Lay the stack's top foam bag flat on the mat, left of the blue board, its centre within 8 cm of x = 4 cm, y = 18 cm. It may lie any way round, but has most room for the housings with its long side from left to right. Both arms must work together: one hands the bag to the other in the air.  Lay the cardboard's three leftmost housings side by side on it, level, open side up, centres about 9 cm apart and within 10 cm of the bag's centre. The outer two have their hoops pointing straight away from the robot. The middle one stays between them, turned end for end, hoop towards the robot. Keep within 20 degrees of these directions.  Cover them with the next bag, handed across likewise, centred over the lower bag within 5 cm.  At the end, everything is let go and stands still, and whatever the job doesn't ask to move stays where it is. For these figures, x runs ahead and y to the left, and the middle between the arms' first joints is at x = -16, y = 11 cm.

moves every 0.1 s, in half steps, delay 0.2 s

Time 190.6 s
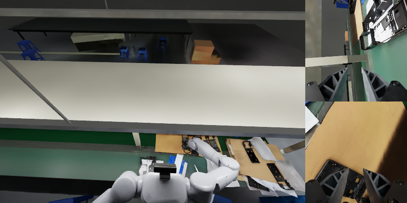C549 R588815375473589538476456586024e624712291 L449800293543521588490598481024e411709225

R559516551492542523500
R540512536495528514500
R514508517499512508500
R502504504
R496502498
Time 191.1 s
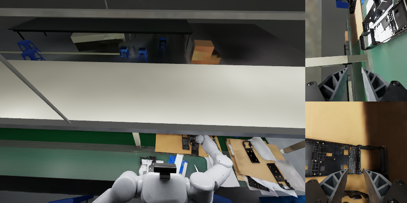C549 R604818387471585543514459590024e619718295 L449800293543521588490598481024e411709225

R496502500
R496500500
hold
hold
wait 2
R492520517502502500500
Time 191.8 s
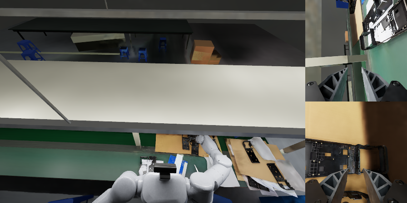C549 R603818386471585543514459590024e618719296 L449800293543521588490598481024e411709225

R485538532506502497500
R477546530
R478546524
R484540520
R483534516
R489520509
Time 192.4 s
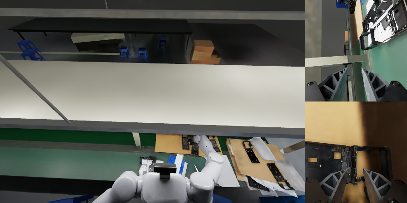C549 R601826393472584546514456589024e610724302 L449800293543521588490598481024e411709225

R494508503
hold
hold
hold
hold
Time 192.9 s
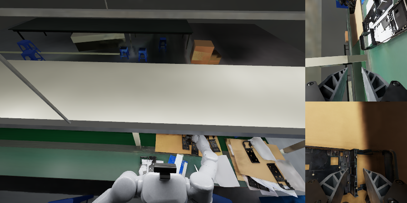C549 R599830394472584546514456589024e604727305 L449800293543521588490598481024e411709225

R502502500500500500475
R502502500502500500476
R500502500502500500488
R498504498500500500490
R500478498492500501490
R500452496488500503490
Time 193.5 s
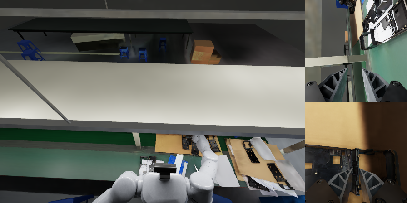C549 R599830395472584547514456589010e606726305 L449800293543521588490598481024e411709225

R502422498486500503490
R505412491484502503491
R496418456484502503493
R491432421482500504494
R455458400486496503495
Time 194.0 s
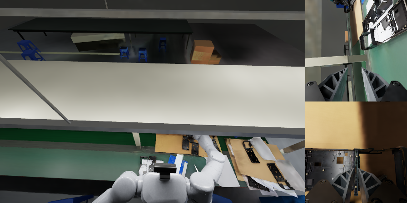C549 R597815389470590533516471594005e614719301 L449800293543521588490598481024e411709225

R421478403490496501495
R390494400490494503495
R386498402492494503495
R384500402492492503495
R382500402490492503495
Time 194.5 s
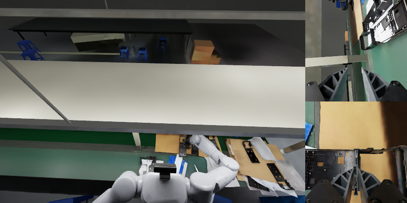C549 R580810367469592523514481597005e625712290 L449800293543521588490598481024e411709225

R381498405490494503495
R379498405492494503495
R376500403492492505495e485520515
R376500403490492505495e478526520
R381500409492492503495
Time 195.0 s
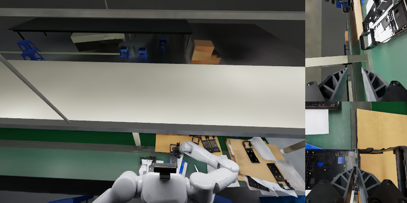C549 R549810341467593513509489599005e624716288 L449800293543521588490598481024e411709225

R379502409492492503495
R400524419494494503495
R420540437496496504495
R452542456
R467534471
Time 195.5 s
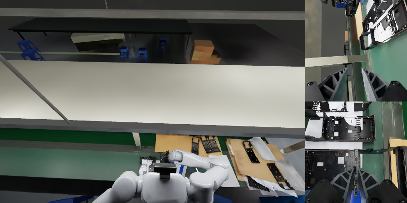C549 R525815321466594507505494600005e617725292 L449800293543521588490598481024e411709225

R485518489
R493506495e497500506
Re501494508
R498498504
R499498506
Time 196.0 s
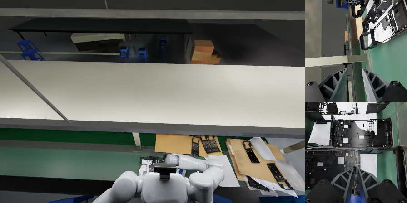C549 R521819317466594506504496600005e613730292 L449800293543521588490598481024e411709225

R498498504
hold
hold
hold
hold
hold
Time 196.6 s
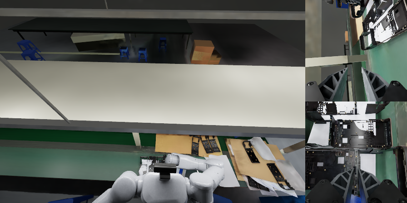C549 R521819318465594506504495600005e613730293 L449800293543521588490598481024e411709225

hold
R500518504500498504495
R501534510503494508495
R507540505
R506536497
R500520496
R500508496
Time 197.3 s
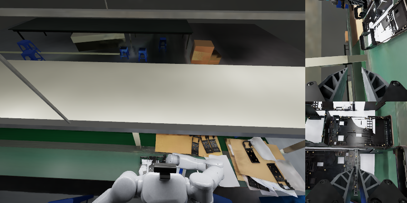C549 R521824320462592507502494600005e612730293 L449800293543521588490598481024e411709225

R500502496
R500502496
R502502496
R502502496
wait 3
R500502498498500500540
R500502498498500500540
R500500502500502500540
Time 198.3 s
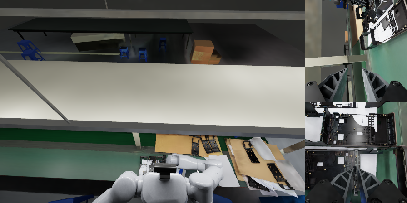C549 R521826319462592507502494600010e611731293 L449800293543521588490598481024e411709225

R498498502500502500533
R498498502500500500520
R498498504500500500508
R500498504
hold
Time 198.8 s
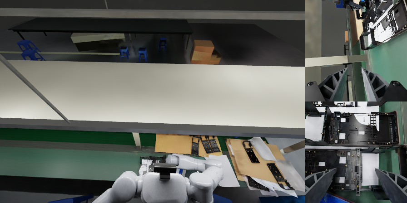C549 R521826319462592506502495600067e612731292 L449800293543521588490598481024e411709225

hold
R514474501
R526446498
R577444511499498490500
R625454523496496480500
R658468537497498470500
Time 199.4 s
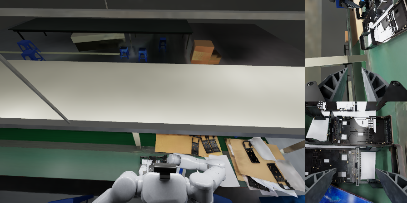C549 R526818318463593504501496600067e617725291 L449800293543521588490598481024e411709225

R666474539497498468500
R668476539495498468500
R668476541495498470500
R666480539495498470500
R666484533495498470500
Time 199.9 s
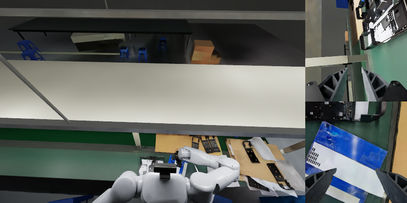C549 R566812326488599498496502600067e627709288 L449800293543521588490598481024e411709225

R665488529495498470500
R663490527495498470500
R661496521493498471500
R660500517493498471500
R658504513493498471500
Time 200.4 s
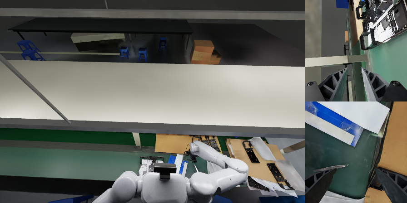C549 R602809332511599493494508599067e630701284 L449800293543521588490598481024e411709225

R654506512493498472500
R651512508493498472500
R651514506493498472500
R647516504493496472500
R647516504493496472500
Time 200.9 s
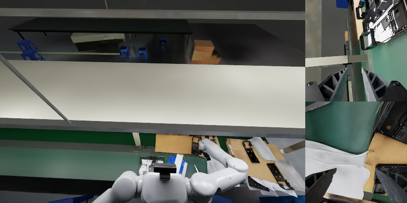C549 R645811335538592488494516599067e630701287 L449800293543521588490598481024e411709225

R629516504494496476500e477520538
R611514504494498480500e474524541
R579508507495498484500
R553506503497498488500
R522506500
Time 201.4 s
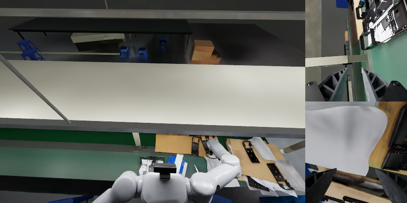C549 R676814337555582485495521598067e626705293 L449800293543521588490598481024e411709225

R508502497
hold
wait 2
R501522494
R499542490
R497550488
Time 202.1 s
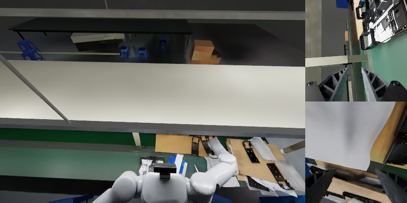C549 R678815337557581485495522597067e623708295 L449800293543521588490598481024e411709225

R497550492
R498540496
R496534498
R498520476
R499508450
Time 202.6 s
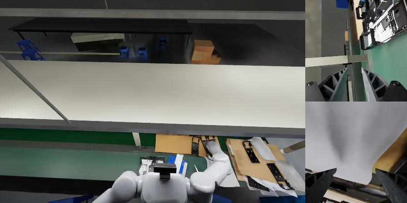C549 R679826335557581485494522597067e620715297 L449800293543521588490598481024e411709225

R507500441
R509496449
R504468474
R501442492
R481446464534514501500
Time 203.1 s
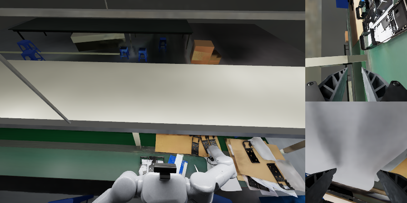C549 R678826325557581484494523597067e625710288 L449800293543521588490598481024e411709225

R458462420562526500500
R450476378565532504500
R454482378561530504500
R457486385557528503500
R459490385554526501500
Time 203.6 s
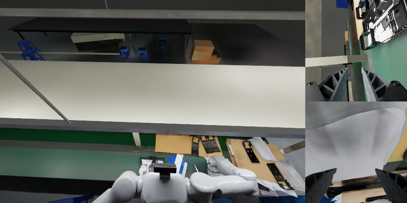C549 R668817311555582514512475596067e635696268 L449800293543521588490598481024e411709225

R457490385556526501500
R453492386558528501500
R468492411540522498500
R465492405542522498500
R455498404550522501500
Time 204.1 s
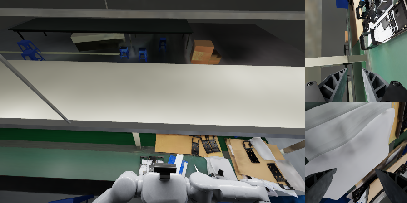C549 R660814291560571538529437572067e635694260 L449800293543521588490598481024e411709225

R458512412540520500500
R463522427530516497500
R471522452524510496500
R476526460516508497500
R485524471514508497500
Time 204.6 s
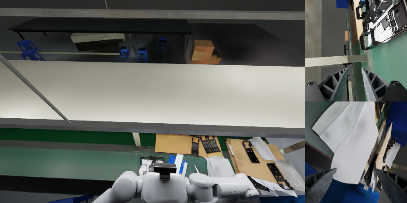C549 R652814274570552550537415537067e632708263 L449800293543521588490598481024e411709225

R491520467514510495500
R502522458507512491500
R506528455505512489500
R503536464507514487500
R503542466511516485500
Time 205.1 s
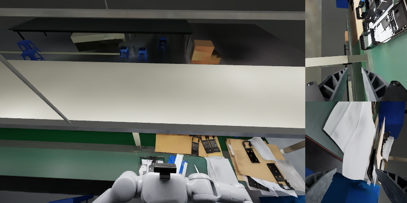C549 R651819271575542551534409525067e628719253 L449800293543521588490598481024e411709225

R499542472509514487500
R500540474507512487500
R499522488505506493500
R495510492
hold
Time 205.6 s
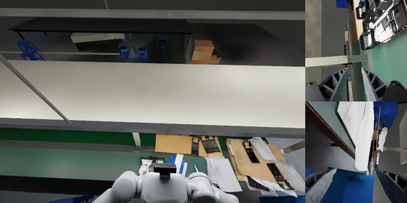C549 R652827265584529546526404514067e617731243 L449800293543521588490598481024e411709225

hold
hold
hold
R521506506503502492468
R539514510507502485468
R542512518507500487480
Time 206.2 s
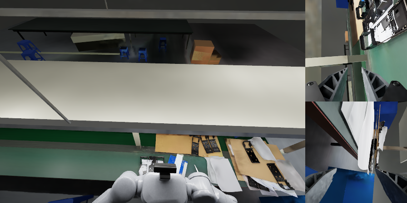C549 R653828265585527545524404513056e615734242 L449800293543521588490598481024e411709225

R536508521503500494500
R532504519
R530502517e495500492
R517500510e497500488
R508498495
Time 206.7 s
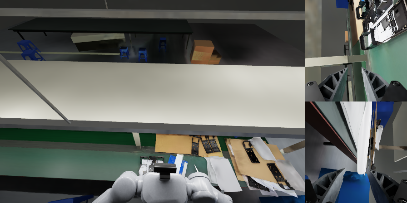C549 R662831270586521547518402510036e611738243 L449800293543521588490598481024e411709225

R500502496
hold
hold
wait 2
R500496500500500500464 L500500500500500500522
R500494500500500500464 L500500500500500500522
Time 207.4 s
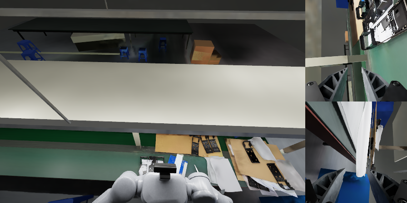C549 R663830269587521546518402510036e611738242 L449800293543521588490598481024e411709225

R502492500500500500478 L500500500500500500513
R502492498500500500493
R504468500502500498493
R504442500501500494493e530458477
R508424501503500494494e540442474
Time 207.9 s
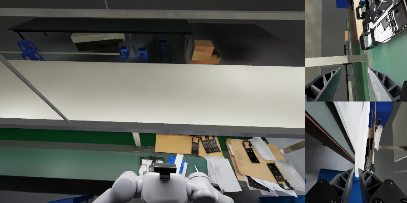C549 R663828270587520546518402510007e612736241 L449800293543521588490598481046e411709225

R510414497503500494494
R494414523500492496495
R476414546500484498495 Le493500511
R450424569498476502495 Le493500511
R433436583496470504495
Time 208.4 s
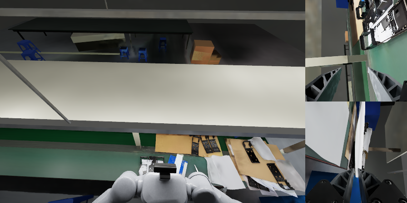C549 R661808276585515551513401508006e621722236 L448800293543521588491598481046e411709226

R402452588498456504495
R377464584502444502495
R360480569502440500495
R354484568504438498495e500502500
R350488568504436500495e498506502 L523494508502500500500
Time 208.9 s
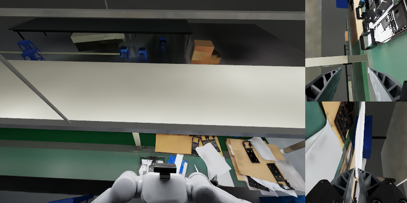C549 R634796297557517581509401514006e626713236 L449800293543521588491598481046e411709226

R353488562504438500495 L547490514504500498500
R348488554504442500495 L585482524509500493500
R346488551506444499495 L605478530511500493500
R341490537506450499495 L616474535511498493500
R340492529506456499495 L616472535511498493500
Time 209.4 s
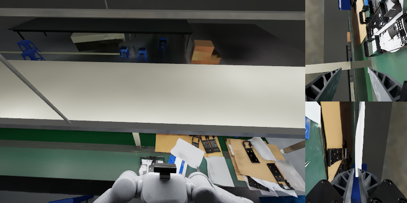C549 R594794312505513599500401513006e626716239 L463797297544516588492599486046e414713225

R339494517506462503495 L603474533511500491500e532544495
R340494511506466503495 L589478528509500493500
R360496505504472504495 L564486520506500495500
R380494505504476504495 L545488514504498496500
R416496504504484504495 L521494508
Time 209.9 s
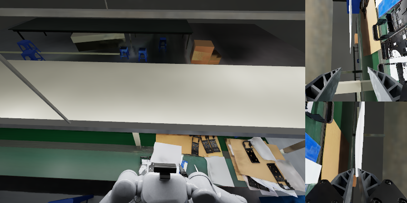C549 R555793315471509595496400509006e622724242 L487792303545507589497600494046e420722222

R442496503504490504495 L508498503
R472500501e495512514
R490500501e501504512
hold
hold
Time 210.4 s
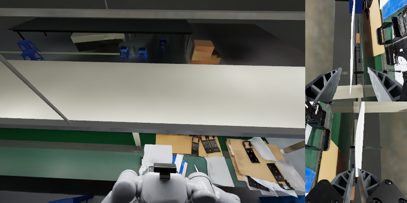C549 R542793315463507593497400506006e619730244 L489791305544506590498600495046e423724222

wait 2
L510502517
L517502537
L523500552
L525498556
L520498546
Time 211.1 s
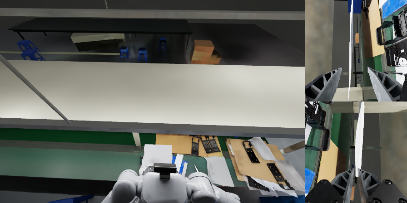C549 R542793315463507593497400506005e619730245 L492793310544507590497600494046e424727223

L515496535
L510498517
L505498508
hold
hold
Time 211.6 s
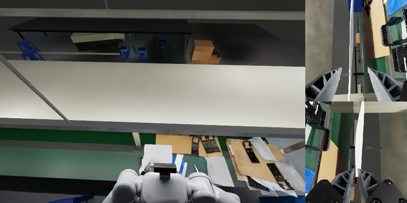C549 R542793315463507593497400506005e619730245 L495793317544506590497600495046e426731226

hold
L500500500500500500460
L500500500500500500460
L500500500500500500468
L500500500500500500488
hold
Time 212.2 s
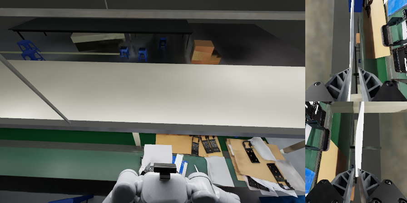C549 R542792315463506593497400506005e619730245 L495793317544506590498600495006e426731226

hold
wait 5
R500500500500500500540
R500500500500500500540
R500498500500500500540
R500498500500500500526
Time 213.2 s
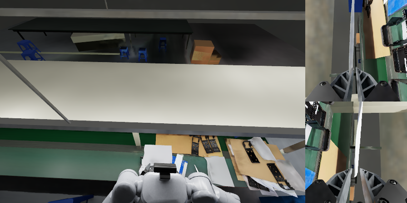C549 R542793315463507593497400506034e619730245 L495793317544506590498600495004e426731226

R500500500500500500512
hold
hold
hold
hold
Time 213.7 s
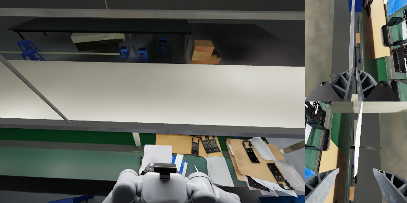C549 R542793315463507593497400506059e619730245 L495793317544506590498600495004e426731226

R525500488
R550500475
R579502467
R593500465
R602496474 L488512477502500500497
R601492483 L476526456
R579492489 L459550427502500498497
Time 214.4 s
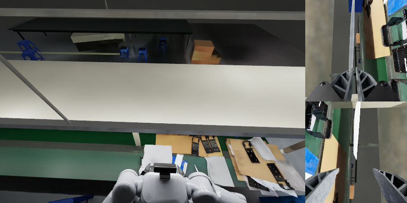C549 R560791309463506593498400506059e625721245 L495792316544504590498600497004e426731225

R555496491 L450558414
R528498497 L450568414502500500497
R512500501 L457566422
L474564454
L488560481
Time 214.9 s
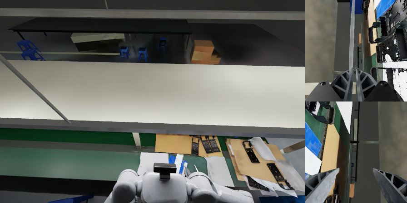C549 R572790307462507592497400506059e629714247 L484805297545500589500600500004e430733224

L498548498
L500542500
L500522502
L500508502
hold
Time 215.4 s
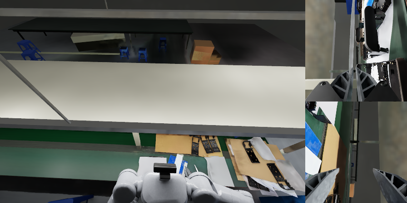C549 R572790307463507592497400506059e629714247 L482816295544501590500600499004e436739226

hold
hold
hold
L500502500494500503523
L500504500485500507523
L498504498481500510517
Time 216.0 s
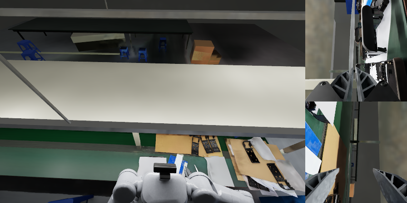C549 R572790307463507593497400506059e629714247 L483817295544502590499600499006e436739227

L498502496481500510500
L493502491483500510500
L491500485483500508500
L481500468490500505500
L475496452
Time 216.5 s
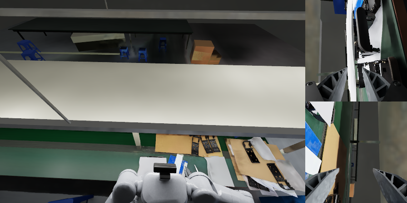C549 R572790307463507593497400506059e629714247 L482819294544521587491598481026e430732223

L463494445
L455486448
L445466465
L438450478
L449452489
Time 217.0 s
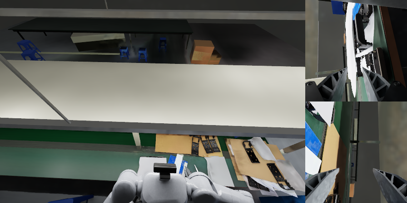C549 R572790307463507593497400506059e629714247 L473814283543522587490598480026e425725221

L465466489
L484482496
L494494497
hold
hold
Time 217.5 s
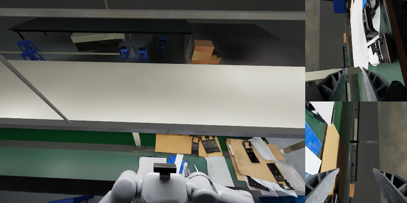C549 R572790307463507593497400506059e629714247 L466807281544522587490598480026e418716221

hold
hold
hold
hold
hold
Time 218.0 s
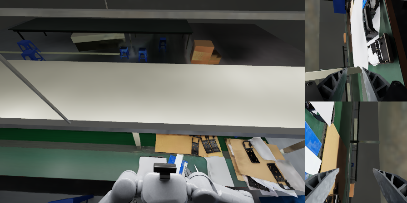C549 R572790307463507593497400506059e629714247 L466807281543522587490597480026e418716221

hold
hold
hold
hold
hold
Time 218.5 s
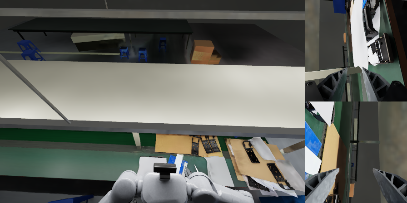C549 R572790307463507593497400506059e629714247 L466807281543522587490597480026e418716221

hold
hold
hold
hold
hold
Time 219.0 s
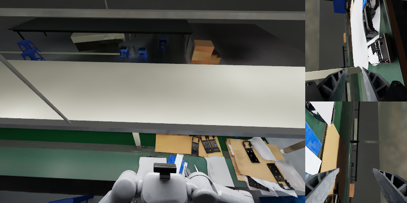C549 R572790307463507593497400506059e629714247 L466807281543522587490597480026e418716221

done
